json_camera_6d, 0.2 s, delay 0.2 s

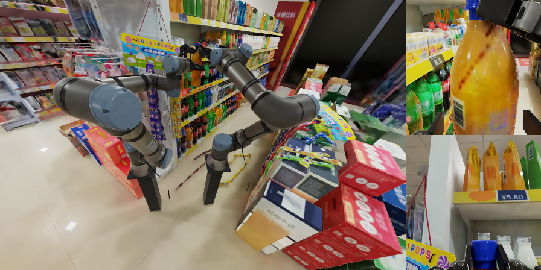R -25 -539 803, -76 -64 8, 51 -51 69, 31. L -44 -456 874, 36 -40 84, 92 31 -25, 88. Camera 1346, 9 -77 -63
{"right": {"position": [-0.025, -0.539, 0.803], "rotation": [0.399, -0.570, -0.718, 0.509, -0.514, 0.690], "gripper": 0.031}, "left": {"position": [-0.044, -0.456, 0.874], "rotation": [0.161, -0.863, -0.480, 0.919, 0.308, -0.247], "gripper": 0.088}}

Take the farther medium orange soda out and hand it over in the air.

{"right": {"position": [-0.025, -0.539, 0.802], "rotation": [0.399, -0.569, -0.719, 0.509, -0.514, 0.690], "gripper": 0.000}, "left": {"position": [-0.041, -0.460, 0.878], "rotation": [0.160, -0.862, -0.481, 0.919, 0.308, -0.247], "gripper": 0.088}}
